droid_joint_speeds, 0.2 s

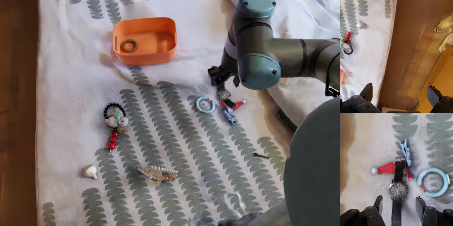R joints 66 -83 124 -132 -90 -17, 460 -321 65, 0 0 -100, 11 99 0, 56. L joints 72 -126 111 -103 -82 -14, 375 321 430, 48 1 -88, 1 100 2, 88. Camera 144 3 760, 39 -17 -91, -39 -92 0

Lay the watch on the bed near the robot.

[-0.02, 0.03, 0.08, -0.11, 0.00, 0.01, 0.36, 0.00, 0.00, 0.00, 0.00, 0.00, 0.00, 0.00]
